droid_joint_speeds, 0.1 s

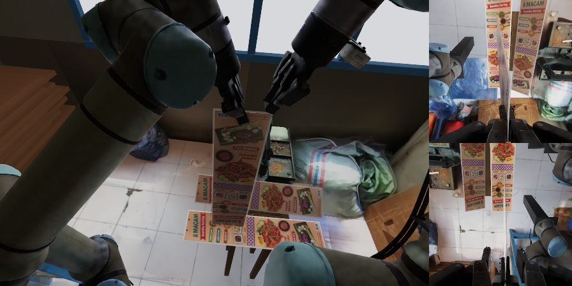R joints 82 -93 39 -33 -68 -97, 325 -93 1296, 0 38 -93, -100 2 1, 34. L joints 38 -97 60 -73 -106 -323, 322 -36 1254, -1 -42 -91, 100 -2 0, 3. Camera -68 3 1579, 69 4 -73, 7 -100 1

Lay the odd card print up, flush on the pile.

[0.14, -0.24, 0.63, -0.46, 0.00, 0.15, 0.61, 0.00, 0.00, 0.00, 0.00, 0.00, 0.00, 1.00]
